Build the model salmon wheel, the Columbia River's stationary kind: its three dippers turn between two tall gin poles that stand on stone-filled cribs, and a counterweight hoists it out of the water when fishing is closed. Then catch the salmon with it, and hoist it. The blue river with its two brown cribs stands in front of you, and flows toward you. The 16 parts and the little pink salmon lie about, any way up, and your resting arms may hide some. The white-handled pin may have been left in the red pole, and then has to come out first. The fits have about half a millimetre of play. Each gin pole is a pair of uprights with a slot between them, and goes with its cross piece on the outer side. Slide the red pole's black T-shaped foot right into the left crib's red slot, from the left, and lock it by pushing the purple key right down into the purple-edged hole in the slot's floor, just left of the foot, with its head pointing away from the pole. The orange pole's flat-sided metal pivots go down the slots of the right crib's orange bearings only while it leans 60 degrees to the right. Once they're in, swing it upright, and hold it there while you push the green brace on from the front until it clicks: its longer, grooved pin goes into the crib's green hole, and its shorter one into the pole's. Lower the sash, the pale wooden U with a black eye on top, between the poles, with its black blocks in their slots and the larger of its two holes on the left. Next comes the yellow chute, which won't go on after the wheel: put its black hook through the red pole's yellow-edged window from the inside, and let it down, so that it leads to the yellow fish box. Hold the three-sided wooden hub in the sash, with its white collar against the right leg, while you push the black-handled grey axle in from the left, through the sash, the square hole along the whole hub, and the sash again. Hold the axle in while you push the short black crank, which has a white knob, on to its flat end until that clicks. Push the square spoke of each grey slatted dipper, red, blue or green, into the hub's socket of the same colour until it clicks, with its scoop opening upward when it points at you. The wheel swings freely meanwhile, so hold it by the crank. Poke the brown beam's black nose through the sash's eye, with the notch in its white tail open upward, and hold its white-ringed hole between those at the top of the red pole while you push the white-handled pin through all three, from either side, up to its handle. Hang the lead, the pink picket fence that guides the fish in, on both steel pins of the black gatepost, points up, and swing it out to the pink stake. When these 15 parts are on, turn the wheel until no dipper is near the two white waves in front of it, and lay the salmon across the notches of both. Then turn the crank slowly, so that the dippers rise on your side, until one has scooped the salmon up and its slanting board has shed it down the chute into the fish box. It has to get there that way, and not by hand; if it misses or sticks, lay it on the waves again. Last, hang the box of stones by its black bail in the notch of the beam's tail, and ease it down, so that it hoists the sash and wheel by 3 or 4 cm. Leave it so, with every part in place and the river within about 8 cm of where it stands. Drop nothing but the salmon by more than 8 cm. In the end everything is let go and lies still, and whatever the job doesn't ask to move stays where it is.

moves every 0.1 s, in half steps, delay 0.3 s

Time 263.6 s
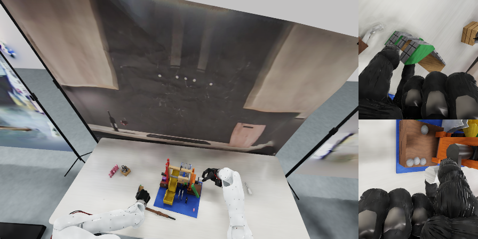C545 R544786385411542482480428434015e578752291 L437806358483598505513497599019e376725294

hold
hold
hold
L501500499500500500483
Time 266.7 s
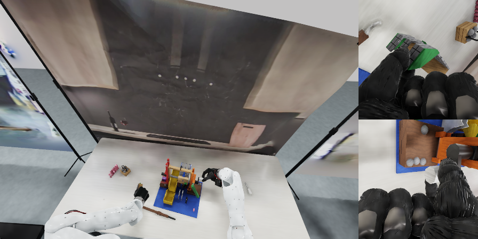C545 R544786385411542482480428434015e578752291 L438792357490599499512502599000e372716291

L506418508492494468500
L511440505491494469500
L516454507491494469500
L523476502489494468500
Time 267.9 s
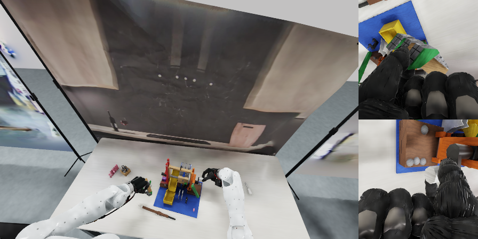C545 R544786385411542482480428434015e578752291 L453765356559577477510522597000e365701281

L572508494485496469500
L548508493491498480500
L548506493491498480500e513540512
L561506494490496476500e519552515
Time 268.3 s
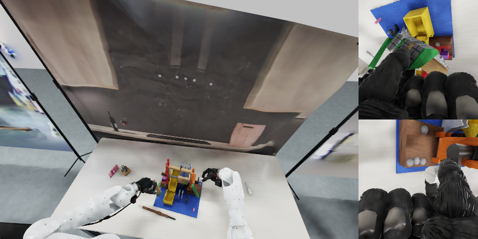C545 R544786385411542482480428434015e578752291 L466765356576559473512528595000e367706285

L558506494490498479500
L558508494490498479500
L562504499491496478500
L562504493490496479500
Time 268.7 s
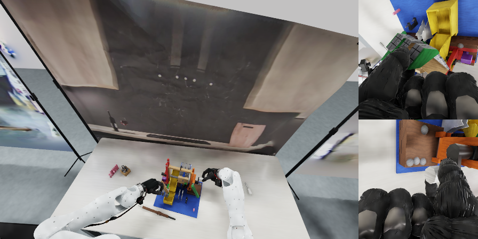C545 R544786385411542482480428434015e578752291 L477765354585545471515532594000e370714289

L538506495493498487500
L530508498494498492500
L530506498494498489500
L532506495494498489500
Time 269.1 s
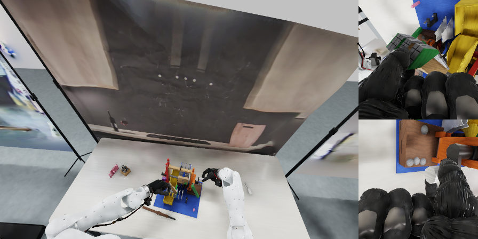C545 R544786385411542482480428434015e578752291 L488765354590531471518534592000e374722293

L525508497494498492500
L520506497496498493500
L517506497
L517506497496500496500
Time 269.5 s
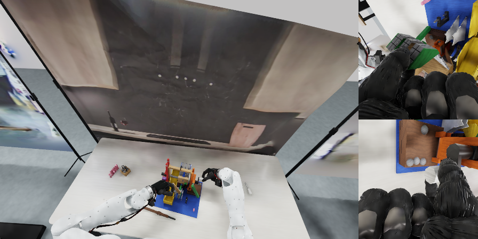C545 R544786385411542482480428434015e578752291 L494765353593524471520536591000e377726294

L516506498497500494500
L516506498497498494500
L513506498
L507506498
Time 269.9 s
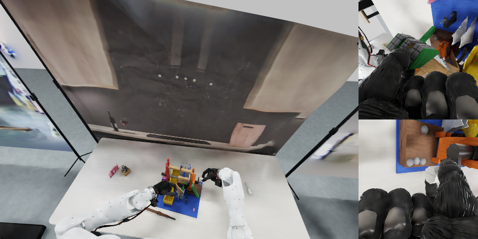C545 R544786385411542482480428434015e578752291 L497765353594520471521537591000e379729295

L500506500
L500506500
L500506500
L500506500
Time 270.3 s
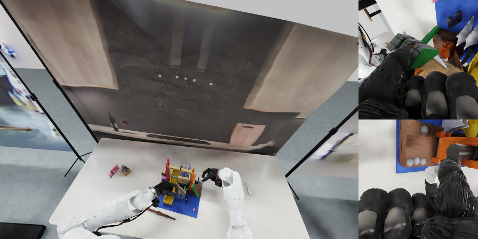C545 R544786385411542482480428434015e578752291 L499765353594517471521537591000e380730296

L500506500
L500506500
L500504500
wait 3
L499504504
L499506510499502499500
L500504508
L500502511
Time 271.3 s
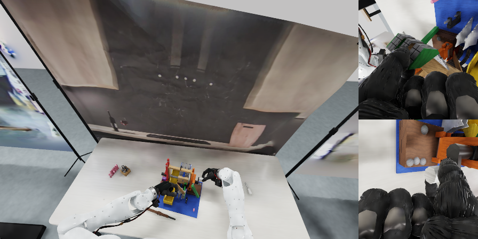C545 R544786385411542482480428434015e578752291 L499766353594517472520537590000e380730296

L499502513500502500500
L500502511
L502500513
L505500513
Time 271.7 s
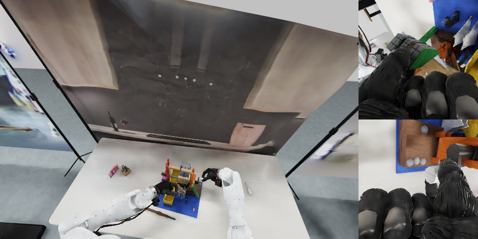C545 R544786385411542482480428434015e578752291 L499768355594517470521538590000e381731296

L503500511
L503500511
L503502511
L503502511
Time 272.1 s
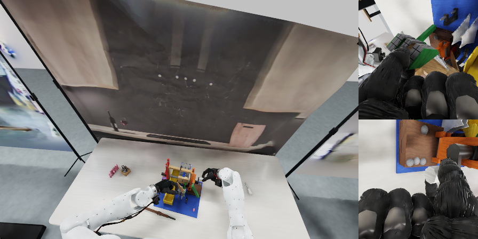C545 R544786385411542482480428434015e578752291 L499768357594517470522539590000e382732298

L502502513
L503502514
L503500511
L503502511
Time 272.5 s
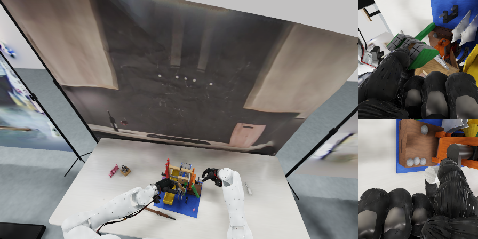C545 R544786385411542482480428434015e578752291 L500769359594517470522539590000e383732299

L503502511
L502502510
L503502511
L503502514
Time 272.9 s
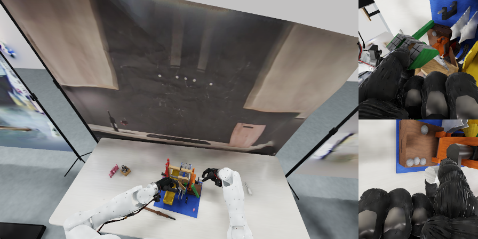C545 R544786385411542482480428434015e578752291 L500770361594517470522539590000e384733300

L503500511
L503500511
L505502513
L503502511
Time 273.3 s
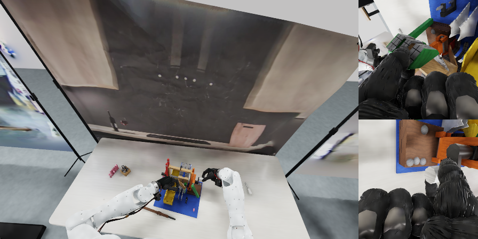C545 R544786385411542482480428434015e578752291 L501771364594517470522539590000e386734301

L503502511
L503502514
L503500511
L500498506
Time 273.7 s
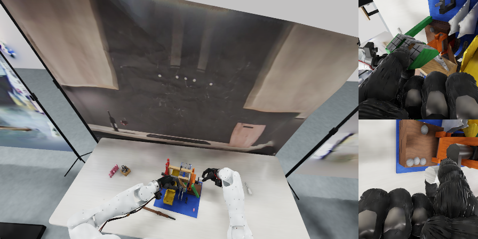C545 R544786385411542482480428434015e578752291 L502772365594517470522539590000e387734302

L500500500
hold
L499498499
hold
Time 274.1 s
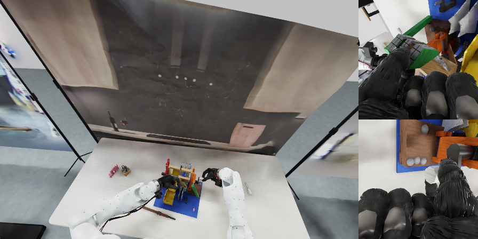C545 R544786385411542482480428434015e578752291 L502772366594516469522539589000e388735303

hold
hold
hold
L499500501500500500522
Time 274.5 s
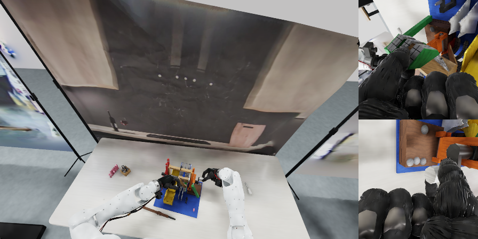C545 R544786385411542482480428434015e578752291 L502772366594517470522539590000e388735302

L499500501500500500522
L499500501500500500515
hold
hold
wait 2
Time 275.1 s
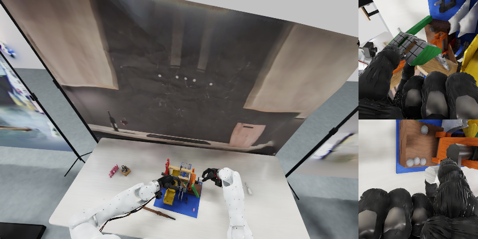C545 R544786385411542482480428434015e578752291 L502772366594517470522538590018e387734302

L479494508
L458492515
L435500516503500503500
L429508510504502504500
R500504500 L431526494507502510500
R501508501 L437540484510502513500
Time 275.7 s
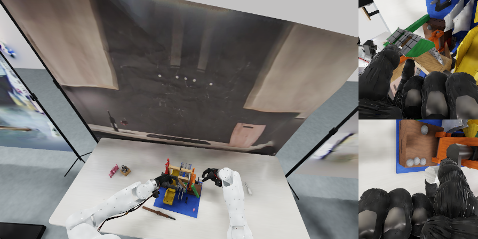C545 R544786385411542482480428434015e578752291 L497771367594517469523538590019e385732301

R501512501 L449544476510504510500
R501514501 L451544473509506508500
R500512500 L447548474509504511500
R500512500 L447548477509502511500
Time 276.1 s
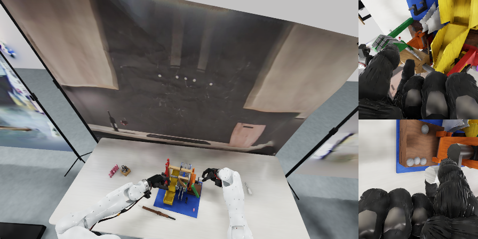C545 R544787385411542482480428433015e578752291 L484776367592524469522533592019e379727296

R500508500 L447548474509504511500
R501506499 L446548473510504513500
L447546474509504511500
L448546473510504510500
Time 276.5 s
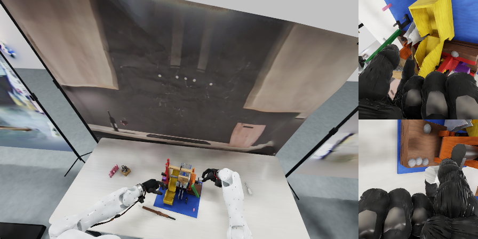C545 R544789386411542481480428433015e577752291 L474784363589533468523527593019e375724292

L444550474512504511500
L447548474509504511500
L447548474509504511500
L447546474509504511500e494500478
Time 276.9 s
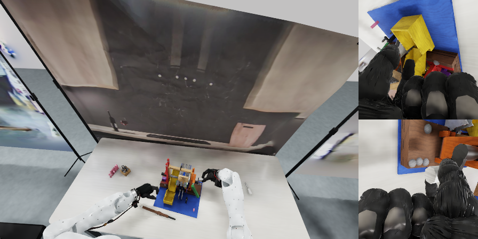C545 R544789385411542481480428433015e577752291 L463792358585542469524520595019e372722288

L450544474507502510500e495500479
L470528485504500504500
L476524485504502504500
L477522486506502506500
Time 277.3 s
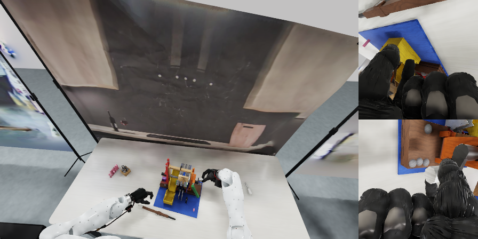C545 R544789385411542481480428434015e577752291 L453801354581551470526515595019e371721284

L476524485503502506500
L481520488502502504500
L484516490502502504500
L487512490
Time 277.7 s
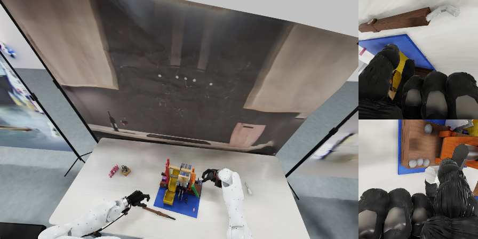C545 R544789385411542482480428434015e577752291 L447805352578555471527512596019e370720282

L487512490501500501500
L489512492503500503500
L490512490
L490510493501502501500
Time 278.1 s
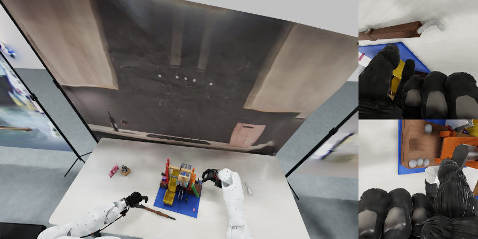C545 R544789385411542482480428434015e577752291 L444808351577557472527511596019e370720282

L494508494
L498506496
L501502496
L501502496
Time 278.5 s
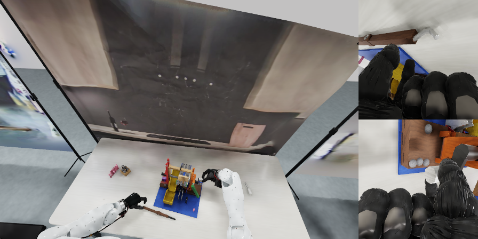C545 R544789385411542482480428434015e577752291 L442809350576559472528509596019e370720281

L503502497
L503502497
L503502497
L503502497
L503502497
L503502497
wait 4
R500500500500500500525
R500500500500500500525
R500500500500500500515
hold
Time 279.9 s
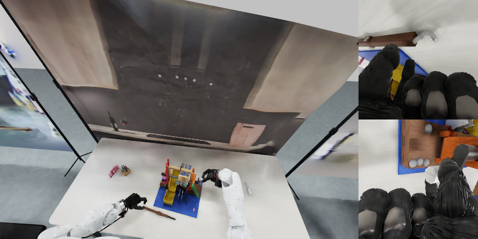C545 R544789385411542482480428434015e577752291 L442810349576559472528510596019e370720281

hold
hold
hold
R520488505
